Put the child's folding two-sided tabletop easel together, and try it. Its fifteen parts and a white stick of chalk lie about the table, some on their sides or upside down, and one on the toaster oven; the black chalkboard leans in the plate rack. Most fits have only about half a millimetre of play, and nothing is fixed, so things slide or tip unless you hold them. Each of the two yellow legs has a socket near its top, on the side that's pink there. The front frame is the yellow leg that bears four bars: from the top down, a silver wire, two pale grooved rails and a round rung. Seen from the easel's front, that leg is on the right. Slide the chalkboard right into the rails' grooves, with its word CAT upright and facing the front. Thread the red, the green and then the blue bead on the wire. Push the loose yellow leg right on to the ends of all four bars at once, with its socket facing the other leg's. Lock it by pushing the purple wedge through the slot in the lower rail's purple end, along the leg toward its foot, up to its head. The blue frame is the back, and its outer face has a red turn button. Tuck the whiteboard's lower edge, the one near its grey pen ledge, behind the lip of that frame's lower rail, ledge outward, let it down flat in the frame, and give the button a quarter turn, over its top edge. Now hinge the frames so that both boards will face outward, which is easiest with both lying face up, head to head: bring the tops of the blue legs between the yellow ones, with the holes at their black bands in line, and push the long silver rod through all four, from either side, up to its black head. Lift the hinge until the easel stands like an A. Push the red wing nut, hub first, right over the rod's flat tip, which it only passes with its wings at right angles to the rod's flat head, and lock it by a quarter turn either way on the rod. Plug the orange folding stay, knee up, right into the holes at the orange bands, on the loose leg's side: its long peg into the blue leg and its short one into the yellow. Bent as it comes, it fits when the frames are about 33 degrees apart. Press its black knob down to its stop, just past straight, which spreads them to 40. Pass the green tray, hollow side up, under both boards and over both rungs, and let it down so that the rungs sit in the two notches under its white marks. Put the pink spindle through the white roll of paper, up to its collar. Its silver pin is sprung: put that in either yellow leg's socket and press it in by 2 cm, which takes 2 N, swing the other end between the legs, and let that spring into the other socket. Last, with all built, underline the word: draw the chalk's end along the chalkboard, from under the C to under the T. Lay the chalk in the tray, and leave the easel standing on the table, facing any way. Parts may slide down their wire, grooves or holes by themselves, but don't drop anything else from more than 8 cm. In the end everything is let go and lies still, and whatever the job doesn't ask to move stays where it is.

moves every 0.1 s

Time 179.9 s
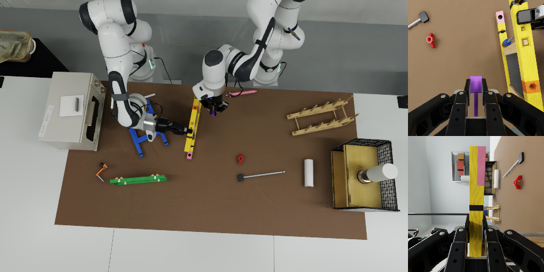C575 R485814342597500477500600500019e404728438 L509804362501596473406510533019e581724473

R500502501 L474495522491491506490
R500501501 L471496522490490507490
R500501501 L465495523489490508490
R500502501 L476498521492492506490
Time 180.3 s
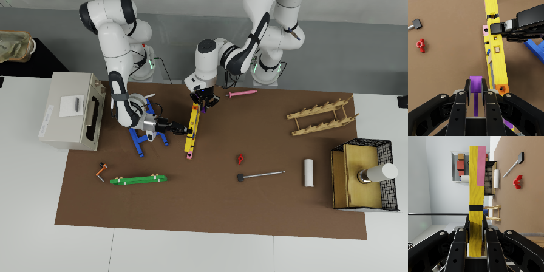C575 R485814342597500477500600500019e404728438 L499802365496593464404506527019e580725477

R500501501 L480504519491492505490
R500501501 L483509515491491505490
L484512513491491504490
R500501501 L487512511491492503490
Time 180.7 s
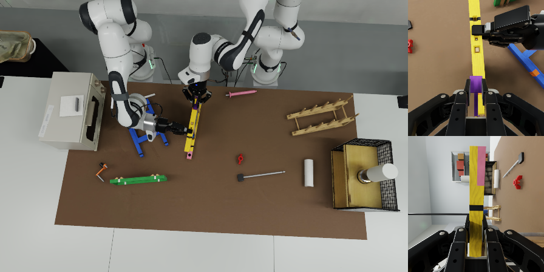C575 R485814342597500477500600500019e404728438 L488802369490589456402500522019e579725480

R500501501 L495509507493493501490
R500502501 L502511504495494500490
R500502501 L508512502497495499490
R500502501 L510514502497495498490
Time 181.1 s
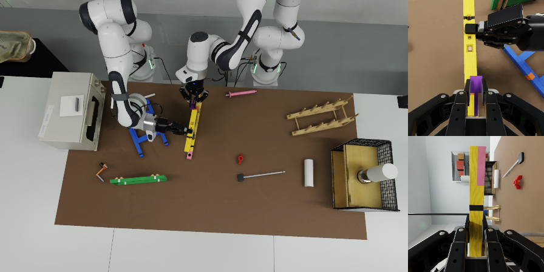C575 R485814342597500477500600500019e404728438 L485804370489587453402498520019e578726480

R500501501 L510514502498496498490
R500501501 L508514503498496498490
R500501501 L507514503498496498490
R500501501 L507515503498497498490
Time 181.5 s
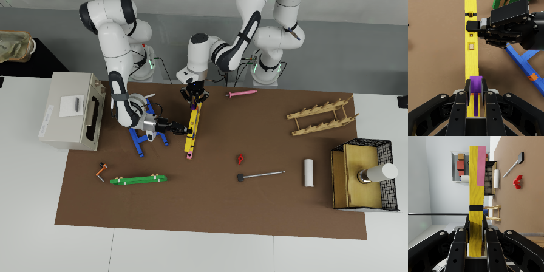C575 R485814342597500477500600500019e404728438 L486807370489587452402498519019e577726480

R500501501 L507512502498497498490
R500501501 L507510502499497498490
R500501501 L506508502499497498490
R500501501 L506506502499497498490
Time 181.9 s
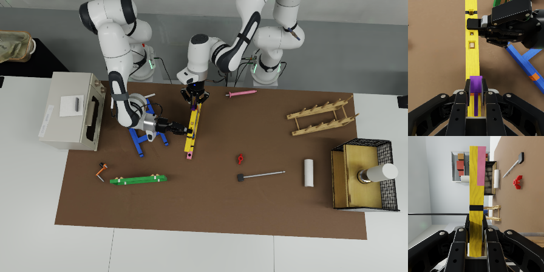C575 R485814342597500477500600500019e404728438 L486809370490587452402499519019e577726480

R500501501 L505506502499497498490
R500501501 L505506502499497498490
R500501501 L505506503499497499490
R500501501 L504504502
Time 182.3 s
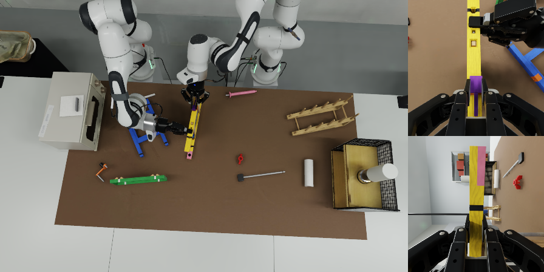C575 R485814342597500477500600500019e404728438 L487810371491587451401500517019e577726480

R500501501 L503501501
R500502501 L503500501
R500502501 L503501501
R500502501 L503501501
R500502501 L503500501
